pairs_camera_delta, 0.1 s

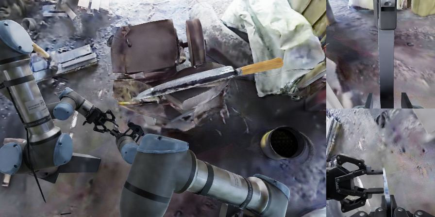R -220 133 1162, -34 -13 93, 70 62 34, 8. L -266 111 1256, 72 60 35, -60 79 -10, 42. Camera 1431, -14 -26 -96

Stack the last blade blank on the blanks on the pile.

R: position x=+0 y=+0 z=+0 rotation rx=-0.1 ry=+0.1 rz=+0.0 grip=-8 | L: position x=+5 y=+5 z=+2 rotation rx=-0.2 ry=+0.0 rz=+0.0 grip=-4
